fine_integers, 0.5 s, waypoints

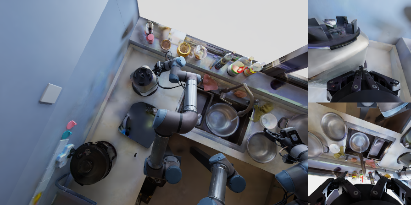R 381 -278 514, 48 2 -88, 0 100 2, 87. L 769 462 113, -8 69 -72, 99 11 0, 0. Camera 349 385 1358, 12 2 -99, 13 -99 -1
38050,-27787,51378,116,26392,309,8745,76922,46171,11273,-16611,-18576,-6647,0

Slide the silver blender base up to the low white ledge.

38050,-27787,51381,117,26392,309,8756,76842,46765,11673,-16571,-18587,-6665,20
